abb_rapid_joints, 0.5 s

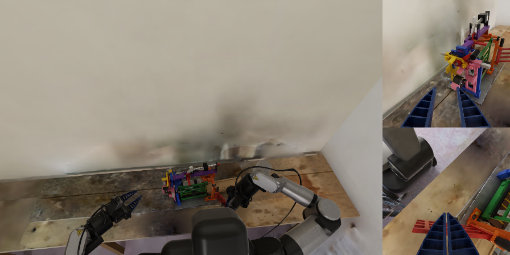R joints -53 -80 36 -119 65 -79 3, 270 -146 154, -19 49 -85, 70 67 23, 1. L joints 44 67 46 -122 -32 -47 -9, 330 297 267, 66 -71 -24, -75 -66 -10, 30. Camera -65 41 1203, 65 -4 -76, -9 -100 -3
T_ROB_R: MoveAbsJ [-52.9,-79.9,35.5,-118.9,65.1,-79.4,2.5], vmax, fine, tool0;
T_ROB_R: g_MoveTo 1.5;
T_ROB_L: MoveAbsJ [44.0,66.7,46.2,-122.2,-32.2,-46.8,-9.3], vmax, fine, tool0;
T_ROB_L: g_MoveTo 30.5;

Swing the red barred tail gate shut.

T_ROB_R: MoveAbsJ [-70.1,-74.8,48.3,-128.7,79.8,-85.1,15.5], vmax, fine, tool0;
T_ROB_R: g_MoveTo 0.7;
T_ROB_L: MoveAbsJ [51.5,69.7,53.0,-124.4,-32.6,-44.3,-19.1], vmax, fine, tool0;
T_ROB_L: g_MoveTo 29.6;
